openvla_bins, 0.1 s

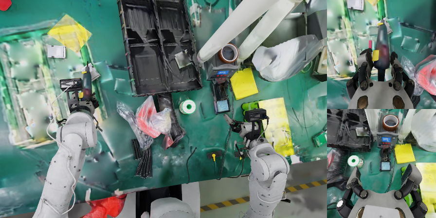R 311 10 826, -21 -78 59, 98 -16 14, 120. L -310 -49 794, -22 -54 81, 97 -14 17, 48. Camera 965, 16 -2 -99

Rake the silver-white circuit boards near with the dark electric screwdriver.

128 128 128 128 128 128 255 132 138 129 128 128 128 10
